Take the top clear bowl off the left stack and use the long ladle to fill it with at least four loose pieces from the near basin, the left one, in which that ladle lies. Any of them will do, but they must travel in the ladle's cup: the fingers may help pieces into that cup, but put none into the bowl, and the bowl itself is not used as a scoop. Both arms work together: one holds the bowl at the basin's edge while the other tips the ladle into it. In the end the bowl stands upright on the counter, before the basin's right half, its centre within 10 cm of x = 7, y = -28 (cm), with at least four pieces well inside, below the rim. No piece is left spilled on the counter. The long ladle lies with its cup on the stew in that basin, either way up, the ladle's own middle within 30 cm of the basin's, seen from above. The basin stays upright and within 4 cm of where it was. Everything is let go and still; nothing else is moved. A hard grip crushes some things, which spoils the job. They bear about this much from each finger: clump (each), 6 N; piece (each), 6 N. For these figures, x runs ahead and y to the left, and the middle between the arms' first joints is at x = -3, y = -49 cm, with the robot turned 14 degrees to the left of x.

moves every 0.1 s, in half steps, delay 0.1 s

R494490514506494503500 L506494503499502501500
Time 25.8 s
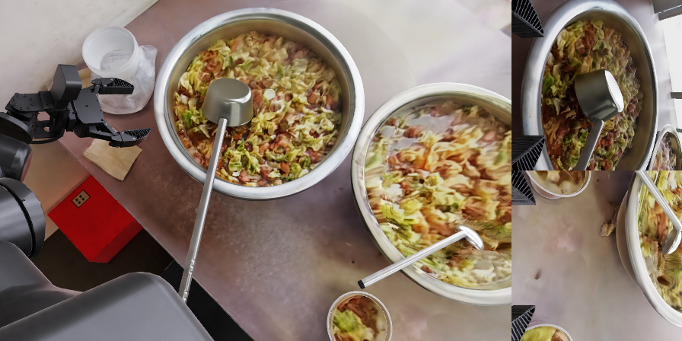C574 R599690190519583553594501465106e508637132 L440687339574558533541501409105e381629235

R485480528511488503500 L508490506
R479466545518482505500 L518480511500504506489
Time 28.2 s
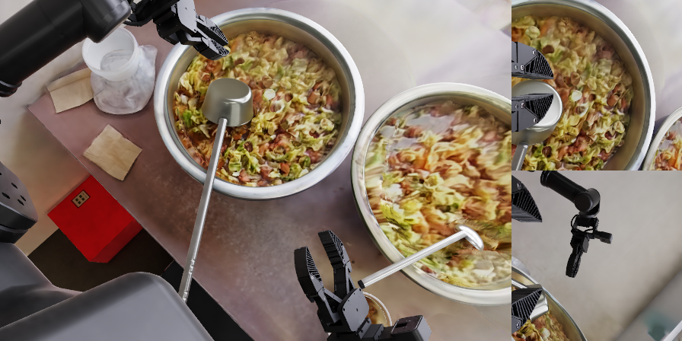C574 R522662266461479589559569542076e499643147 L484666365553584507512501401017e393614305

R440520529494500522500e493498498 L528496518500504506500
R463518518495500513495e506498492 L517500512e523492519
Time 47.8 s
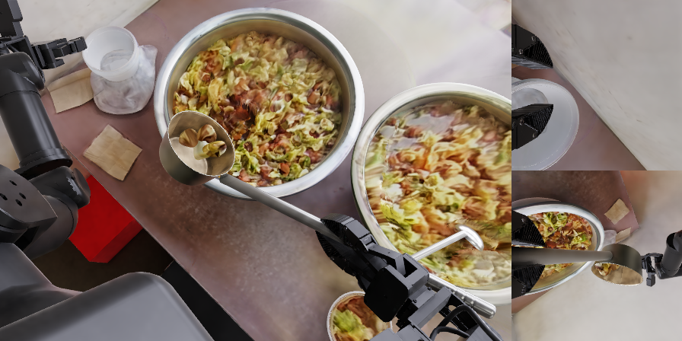C574 R527646268440541569518423561020e586584151 L382702395514567573598483497042e415645279

L496498501
hold
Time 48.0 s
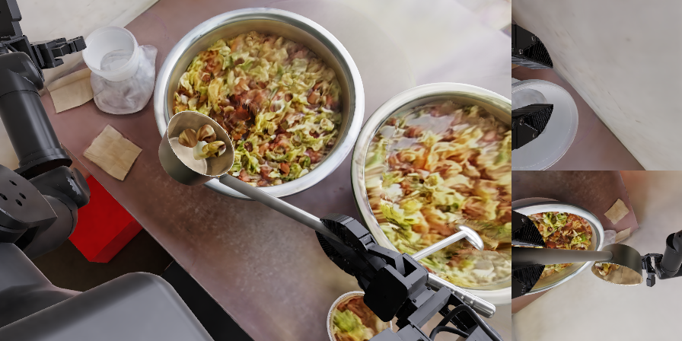C574 R527646268440541569518423561020e586584151 L381702395514567573598483497042e415645279

hold
hold
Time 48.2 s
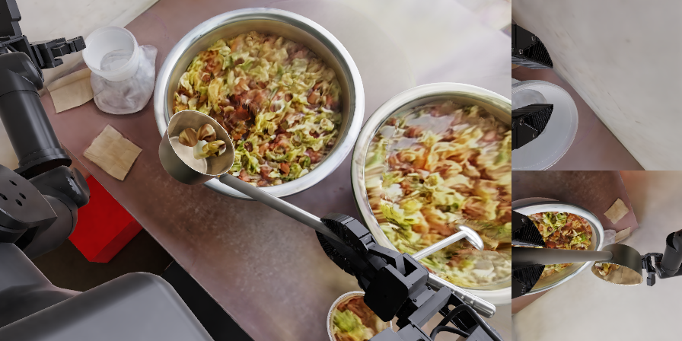C574 R527645269440541569518423561020e586584151 L381702395514567573598482497042e415645279

hold
hold
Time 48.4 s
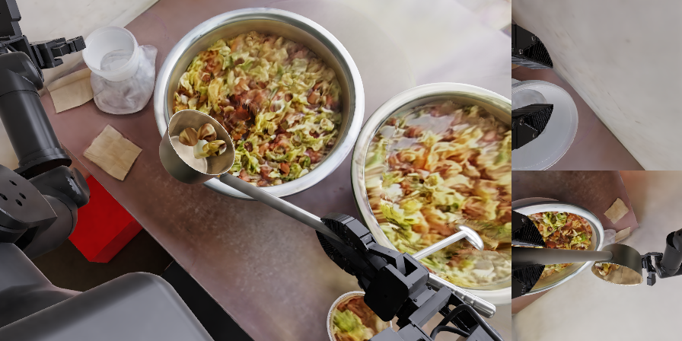C574 R527645269440541569519423561020e586584151 L381702395514567573598482497042e415645279

hold
L501506504
L503514509
L504526513
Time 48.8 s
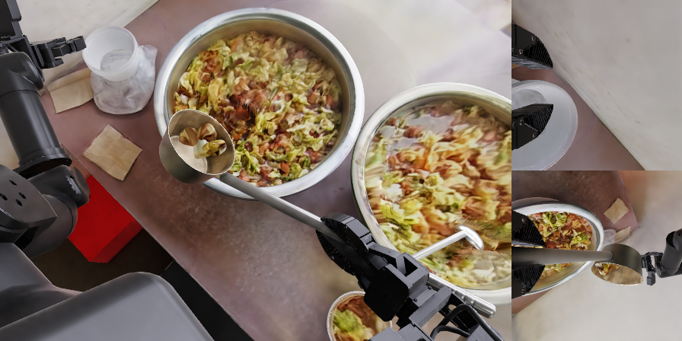C574 R527645269440541569519423561020e586584151 L381702396514567573598482497042e415645280

L505532514
L507536513497500500494
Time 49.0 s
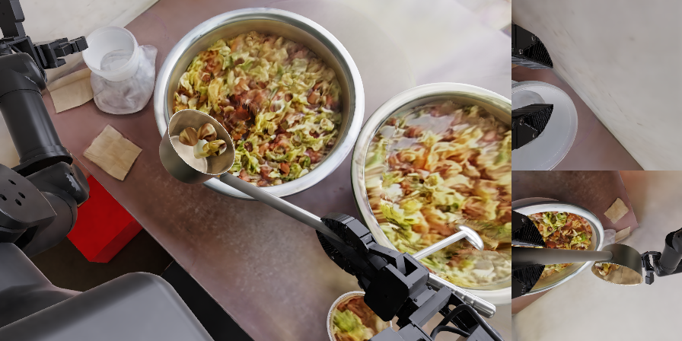C574 R527645269440541569519423561020e586584151 L381705397514567573598483497042e415644281

L505536512499500501494
L505528509500500500492
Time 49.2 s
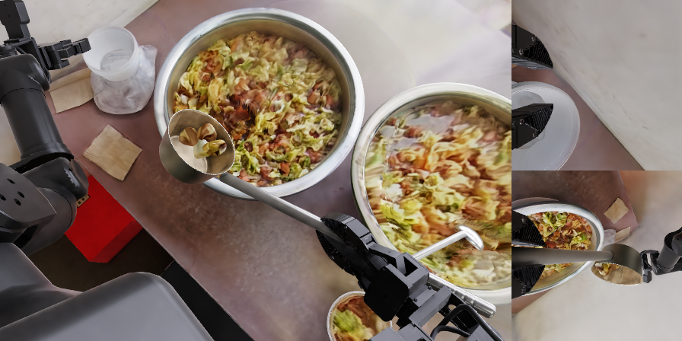C574 R527645269440541569519423561020e586584151 L381708398513567573598483498040e415643283

L506524503499500499495
L503512503500500500463
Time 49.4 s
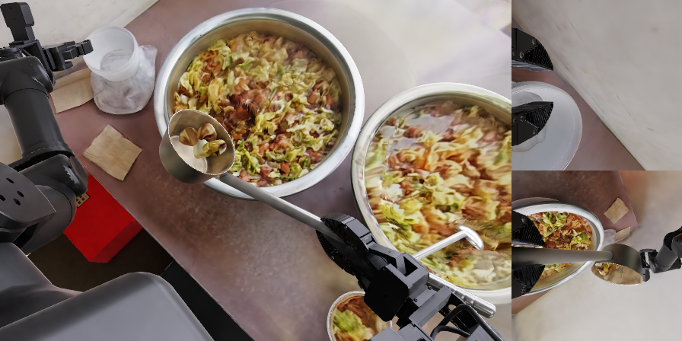C574 R527645269440541569519423561020e586584151 L382711399514567573598482498036e414643284

L500504503500500500465
L500502500500500500475
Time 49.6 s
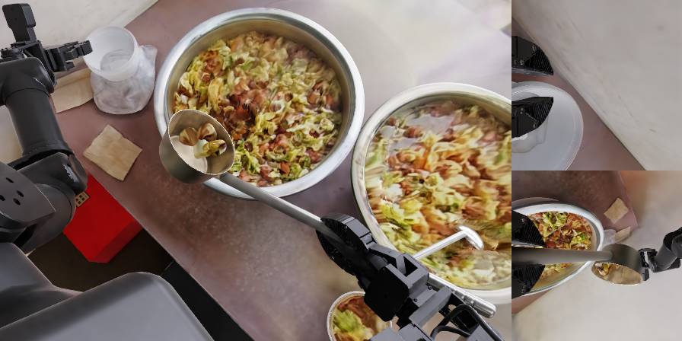C574 R527645269440541569519423561020e586584151 L382712399514567573598482498025e414643284

L500500500499500501492
L501502499499500501492
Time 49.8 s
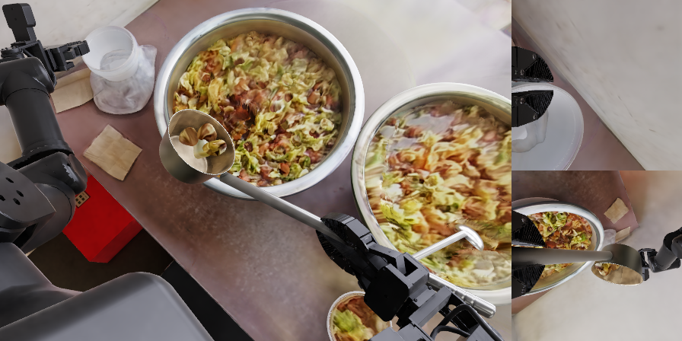C574 R527645269440541569519423561020e586584151 L382712399514567573598482498009e414642284

L501502499499500501492
L500486500
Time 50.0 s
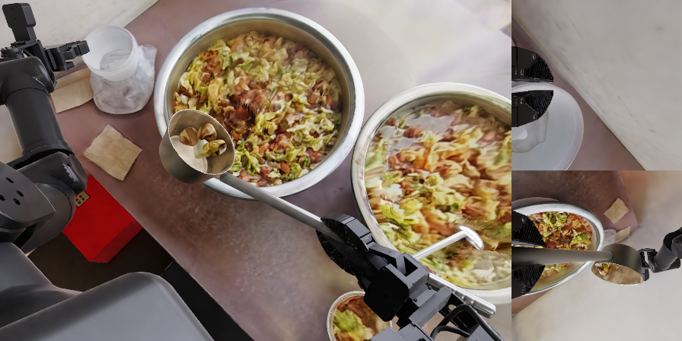C574 R527645269440541569519423561020e586584151 L382712399514567573598482498009e414642284

L501472499
L501450501
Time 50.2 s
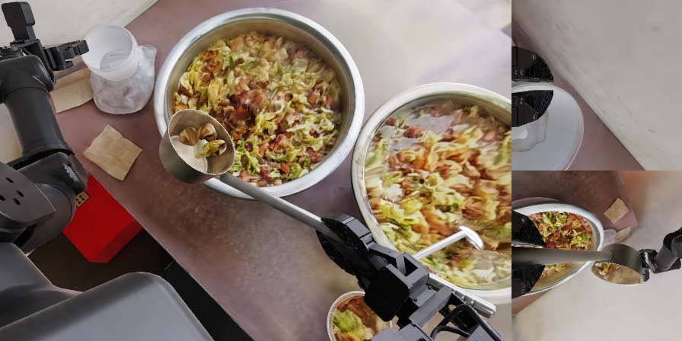C574 R527645269440541569519423561020e586584151 L382711399513568572598483498009e414642284

L501440499
L503426500e485502487
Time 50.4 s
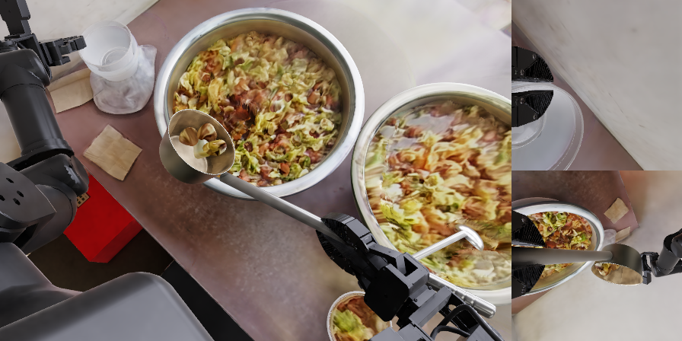C574 R527645269440541569519423561020e586584151 L382705399514568572598482498009e415643283

L506420497501504501492e481500488
L516420496500512503492
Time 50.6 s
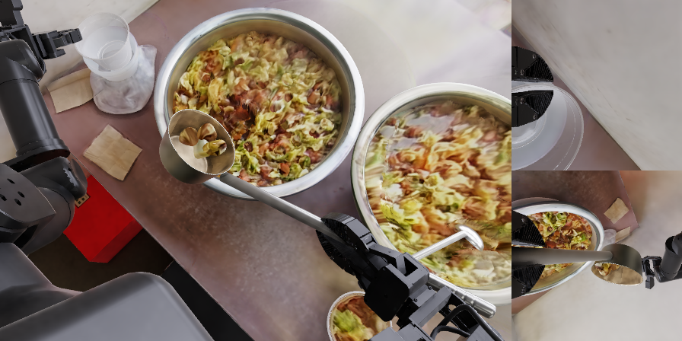C574 R527645269440541569519423561020e586584151 L383698399514567572598482498009e414643283

L527422497501518501492
L548430493501528501492
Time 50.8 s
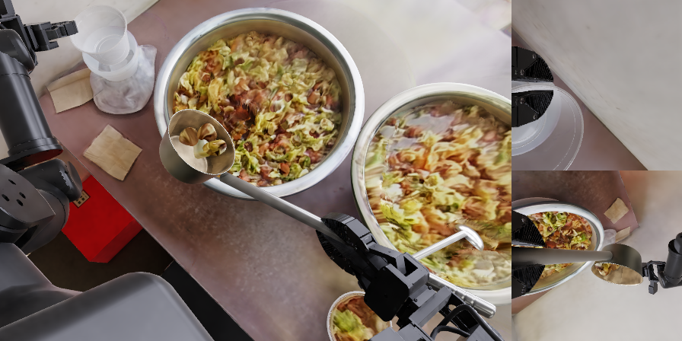C574 R527645269440541569519423561020e586584151 L385690399518567572598482493009e411643282

L563440488500536503491
L581450482500544503492
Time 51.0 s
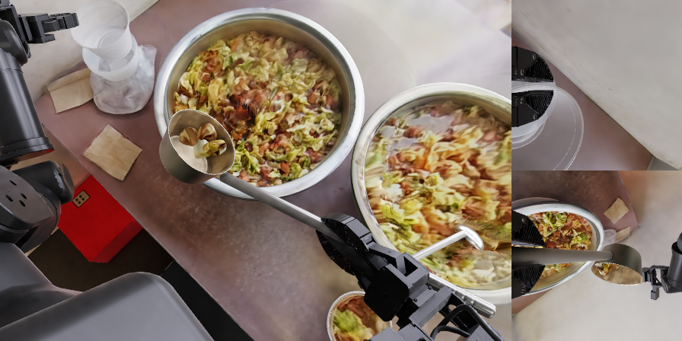C574 R527645269440541569519423561020e586584151 L389684399523567571597482486009e409642281

L590456476500550503492
L602472463499554501492
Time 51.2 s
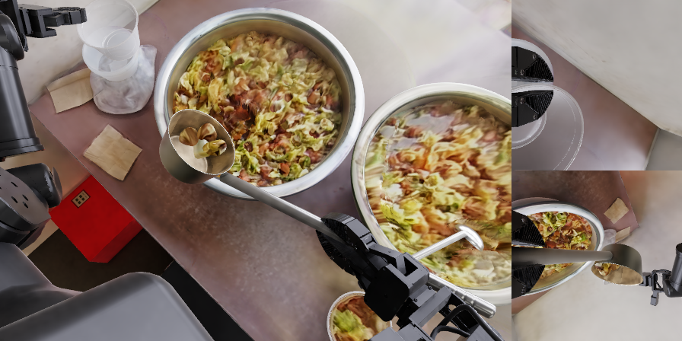C574 R527645269440541569519423561020e586584151 L400677397537566565592482467009e404641280

L608478454500556503491
L618492442498558504492
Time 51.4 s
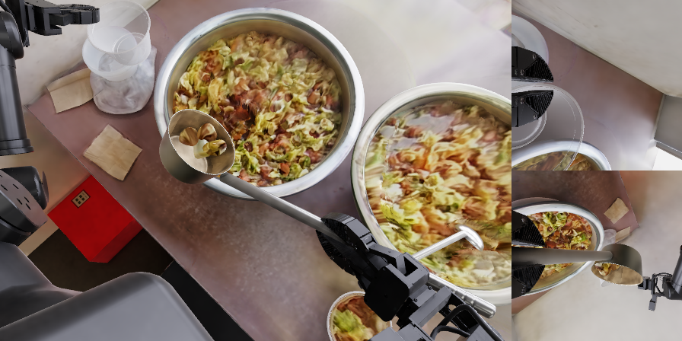C574 R527645269440541569519423561020e586584151 L411674393549566557584482449009e400639279

L625498435498560504492
L630504428499562501492
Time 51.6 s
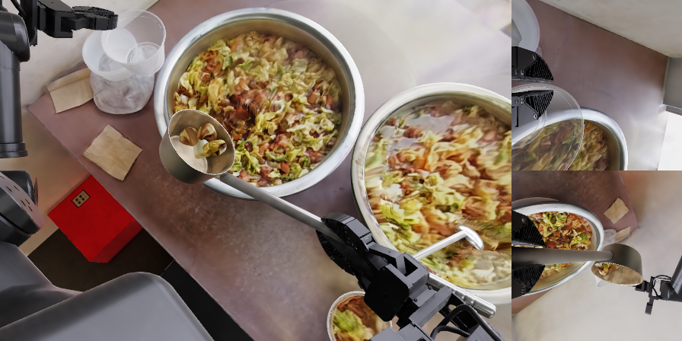C574 R527645269440541569519423561020e586584151 L423672387559567546572482433009e397638278

L633504426499562501491
L634506424497562503491
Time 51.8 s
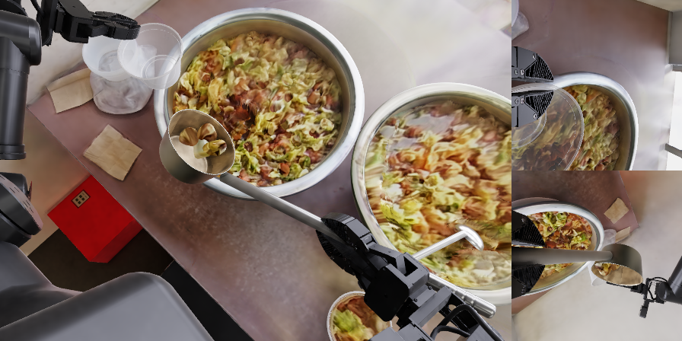C574 R527645269440541569519423561020e586584151 L436672380567567532556482419009e395637278

L636508423496564501491
L636510423496564501491e501476545
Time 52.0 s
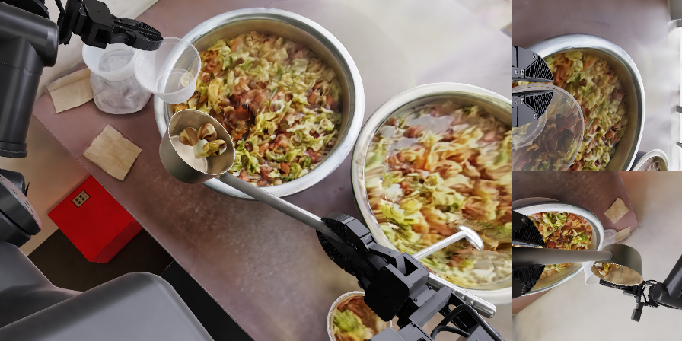C574 R527645269440541569519423561020e586584151 L450673373572567515537482409009e394636281

L634510424494564500491e512476557
L632512421493564501491
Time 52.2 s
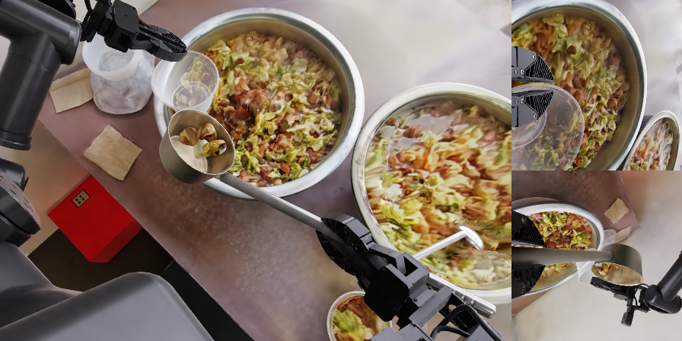C574 R527645269440541569519423561020e586584151 L464673365574567498515480403009e395634285

L629512421493562501491
L622510417493560501491
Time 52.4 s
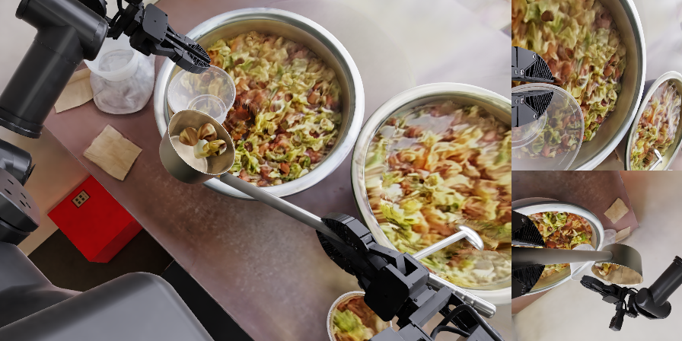C574 R527645269440541569519423561020e586584151 L473674359572567484499478402009e397632290

L612510415491556503491
L596514416488550505491e563480556
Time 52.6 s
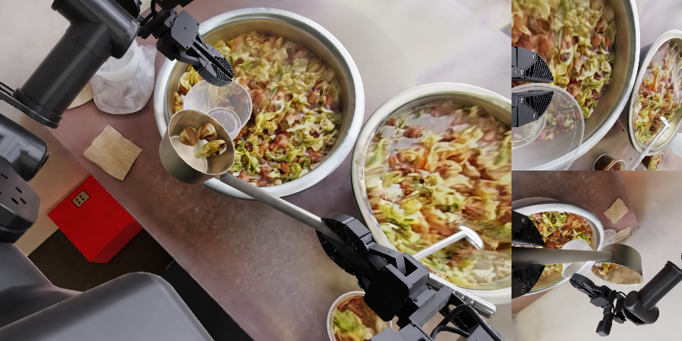C574 R527645269440541569519423561020e586584151 L488676348565566463473475407009e405630297

L588514415488548505491e566478551
L568514423491542508491
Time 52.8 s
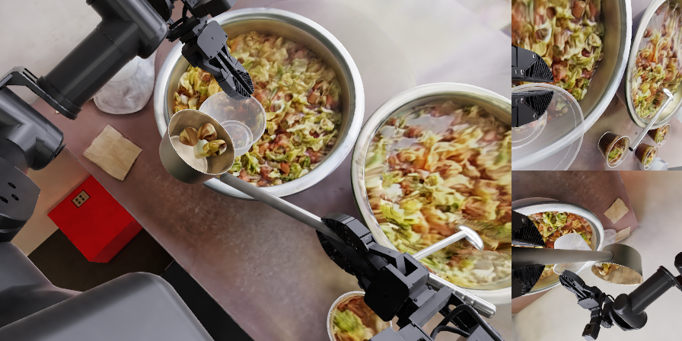C574 R527645269440541569519423561020e586584151 L498677340557565450458471414009e411629302

L563512427490536507491
L550510442491526505491
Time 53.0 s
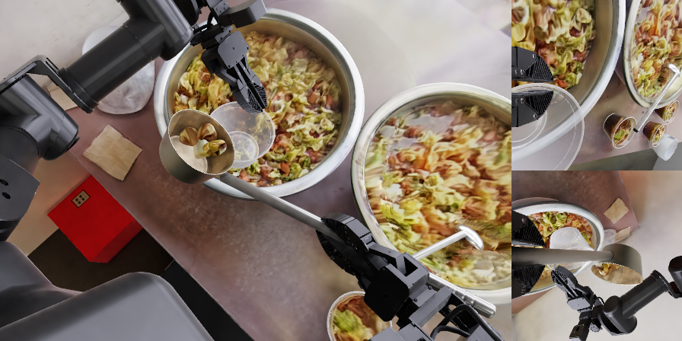C574 R527645269440541569519423561020e586584151 L504678332547565440447467422009e418628306

L538508456493520504491e537484523
L518504478497512503491e515482519
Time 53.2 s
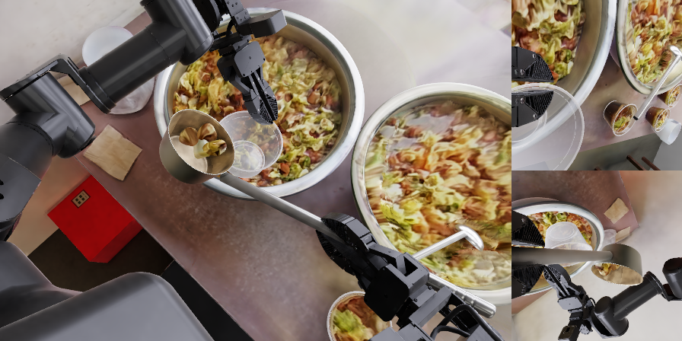C574 R527645269440541569519423561020e586584151 L509679326541563434441463428009e423628307

L500502497
hold
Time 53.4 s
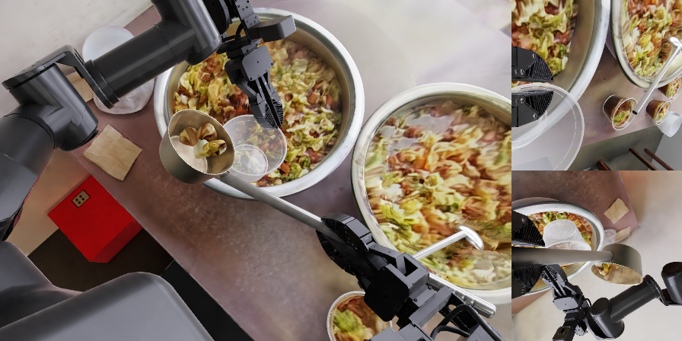C574 R527645269440541569519423561020e586584151 L511679325539563433439463430009e425626309

hold
hold
